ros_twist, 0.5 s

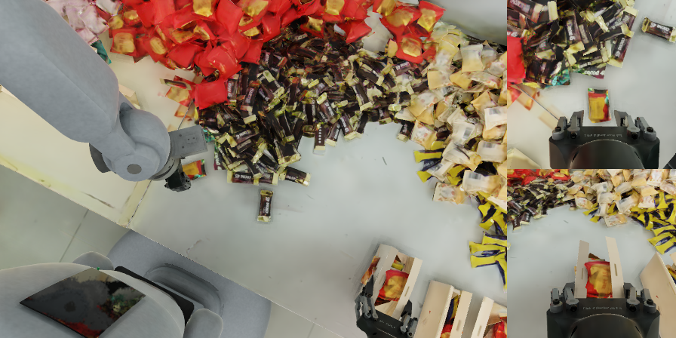R 248 -383 61, 72 2 -69, 2 -100 -1, 65. L 276 70 31, 7 -8 -99, -77 -64 0, 50. Camera 211 -116 960, 14 7 -99, 44 -90 0

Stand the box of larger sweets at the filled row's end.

right_twist: {linear: {x: -0.001, y: 0.000, z: -0.009}, angular: {x: -0.01, y: 0.00, z: 0.00}}
right_gripper: {position: 0.082}
left_twist: {linear: {x: 0.001, y: -0.002, z: -0.028}, angular: {x: 0.00, y: 0.01, z: -0.01}}
left_gripper: {position: 0.043}
